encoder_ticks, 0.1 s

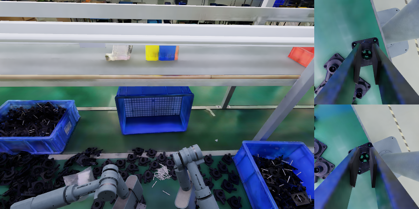R joints 116 -105 -110 -87 -21 135 127, 238 -176 117, -31 -32 -89, -89 42 16, 16. L joints -109 -80 163 -110 -32 90 28, 238 56 83, -20 -29 -94, -95 30 11, 17. Base. Camera 72 1 865, 76 -1 -65, 0 -100 2
3369,855,794,1055,1806,3586,3489,16,805,1141,3906,791,1688,3071,2363,17,0,0,2048

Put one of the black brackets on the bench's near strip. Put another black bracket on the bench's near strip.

3367,853,795,1059,1800,3581,3506,0,804,1141,3908,792,1689,3068,2375,0,0,0,2048
